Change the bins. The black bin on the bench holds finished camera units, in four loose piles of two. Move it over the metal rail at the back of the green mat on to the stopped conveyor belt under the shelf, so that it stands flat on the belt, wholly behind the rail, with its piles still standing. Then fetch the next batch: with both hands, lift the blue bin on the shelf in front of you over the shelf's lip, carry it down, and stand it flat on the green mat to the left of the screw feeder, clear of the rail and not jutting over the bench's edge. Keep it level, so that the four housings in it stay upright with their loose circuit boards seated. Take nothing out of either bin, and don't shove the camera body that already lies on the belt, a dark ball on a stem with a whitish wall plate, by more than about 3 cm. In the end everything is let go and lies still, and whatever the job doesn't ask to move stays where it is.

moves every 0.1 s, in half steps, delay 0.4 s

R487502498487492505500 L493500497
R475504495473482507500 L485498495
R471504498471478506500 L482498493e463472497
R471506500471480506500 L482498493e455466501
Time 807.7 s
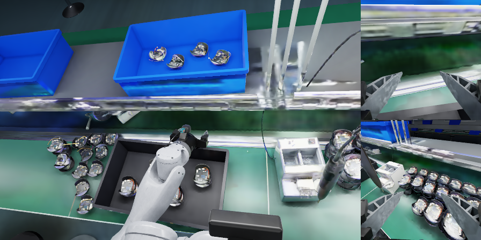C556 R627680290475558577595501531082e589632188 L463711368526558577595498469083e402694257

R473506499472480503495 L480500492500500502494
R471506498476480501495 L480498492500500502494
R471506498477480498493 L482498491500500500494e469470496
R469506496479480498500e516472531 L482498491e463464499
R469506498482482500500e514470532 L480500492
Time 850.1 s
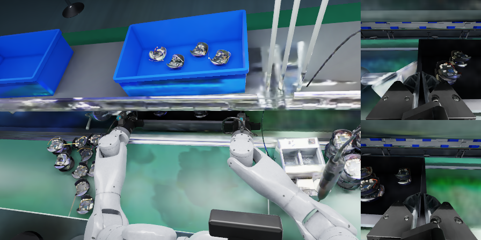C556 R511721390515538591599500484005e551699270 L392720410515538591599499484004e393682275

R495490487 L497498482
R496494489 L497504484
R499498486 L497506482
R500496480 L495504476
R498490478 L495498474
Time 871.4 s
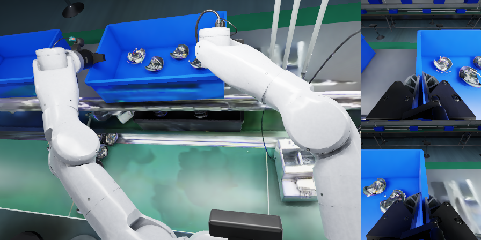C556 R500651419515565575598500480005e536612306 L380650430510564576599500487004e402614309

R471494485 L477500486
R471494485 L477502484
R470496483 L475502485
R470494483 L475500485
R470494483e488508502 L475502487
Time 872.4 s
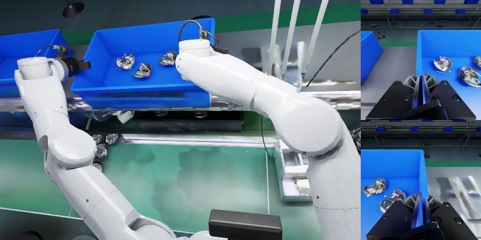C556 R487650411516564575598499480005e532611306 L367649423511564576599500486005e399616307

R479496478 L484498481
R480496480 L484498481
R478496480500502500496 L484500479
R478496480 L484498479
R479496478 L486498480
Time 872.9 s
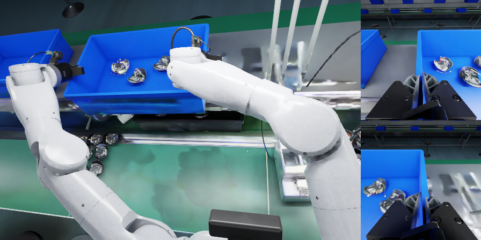C556 R482651406516564575598499479005e530611306 L362650418510564576599501486005e395615303

R483496475 L490498480502502498496
R483496475 L489498478
R485496474 L489498476
R485496474 L491496477
R485496476 L491496477
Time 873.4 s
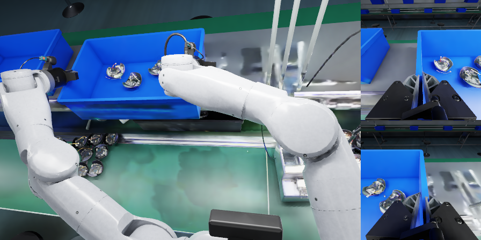C556 R477651400518564574598499478006e529609305 L357650413510564576599501486005e391614298

R485496476 L491496477
R487496476 L492498479
R487496474 L493498477500502498496
R489496474 L493498475
R489494476 L495498473
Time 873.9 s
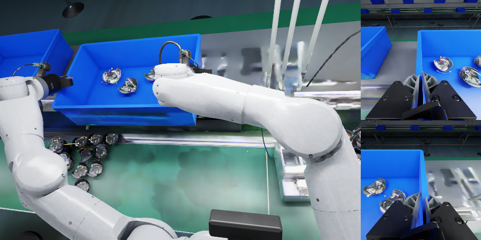C556 R473651394518564575598499478005e529608304 L353650407511564576599501486005e387613292

R491494475 L497498474
R491494475 L497498474
R491494475 L497498474
R491494475 L495498474
R491494475 L495498476
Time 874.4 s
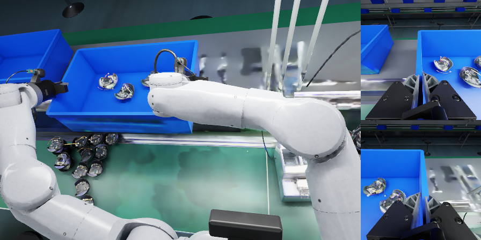C556 R470651387517565574598499478005e529606303 L350650400511564576599501485005e383613286

R491494475 L497498474
R493496475 L497500472
R493494477 L498498472
R493494477 L498498472
R493494477e500482490 L499498474
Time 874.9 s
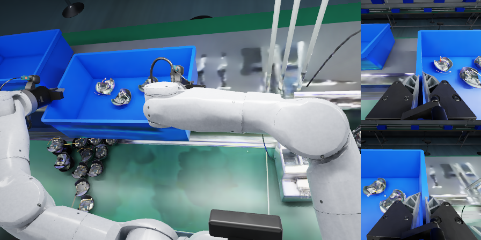C556 R468651380517565574598499478005e530604303 L348650394511564576599501485005e379615278

R493494477e500480488 L499500474
R493492477 L499498476
R493494477 L499496476
R495494476 L499498474
R495494476 L499498474
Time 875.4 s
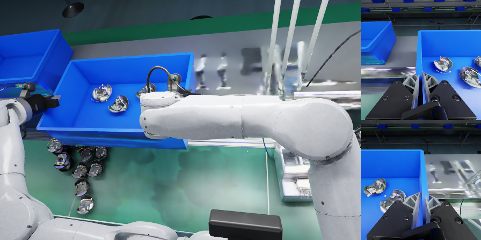C556 R465651372517565574598499478005e529602301 L346650386511565576599501485005e376619271

R495496476 L499498474
R493496475 L498496472
R493496475 L498498472
R493496475 L498500472
R493498475 L499500474
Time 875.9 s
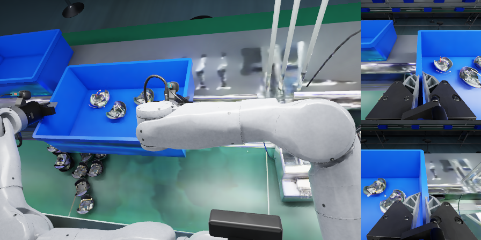C556 R464651366517565574598499478005e529599300 L344651379512564576599500485005e374623264

R493498475e498484488 L499500474
R497500476e502482487 L503502473
R502500477502498502496 L505504473
R502502477 L507506472
R504500479 L507510472
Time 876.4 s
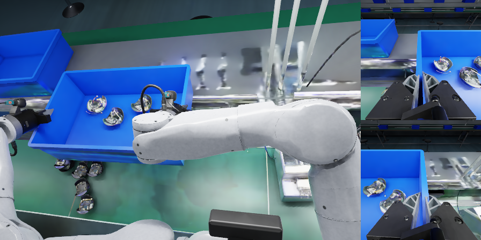C556 R462651359517565574598499478005e528598299 L342650372511564576599500485005e374618257

R502500477 L507510472
R502500477 L507510474
R502500477 L507508474
R502498481 L506508476
R505502485 L508514478
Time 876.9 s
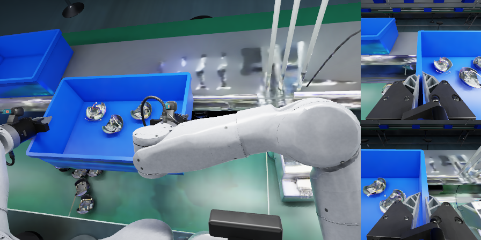C556 R462653351517565575598499479005e528595297 L343652365511564576599500485004e375615250

R507508486 L513518481
R510512488502498500496 L515522481
R510514488 L515522481
R510514488 L513522481
R510512490 L513522481500500500497
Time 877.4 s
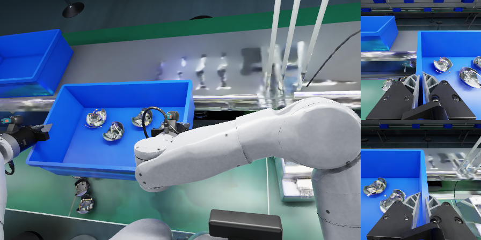C556 R463655345516565575598499479005e528594296 L343654358511564576599500485004e377612244

R510512490 L513522481
R508510490 L511520484
R505514497 L510522488
R506518501502498502496 L509526492
R506524501e502498500 L509532492
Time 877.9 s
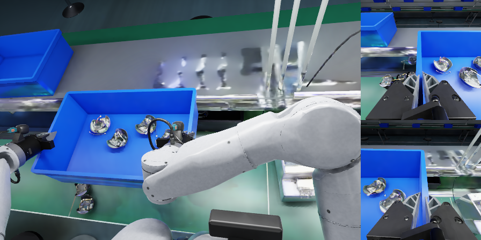C556 R465660340516564575598499480005e529593296 L345659353511564576599500485004e378611238

R506526499e500500500 L509532492
R506522499 L509530494500498498497
R504524499 L509530494
R504526497 L509530492
R504526497 L507530493
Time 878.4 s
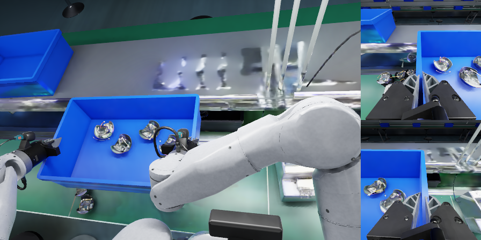C556 R467666338515564575598499481005e529594296 L347665350511564576599500485004e379611235

R504524497 L507530493
R502526498500498502496 L507530493
R502526498 L507530493
R504526497 L507530495e497512495
R504526497 L507530495e497512495
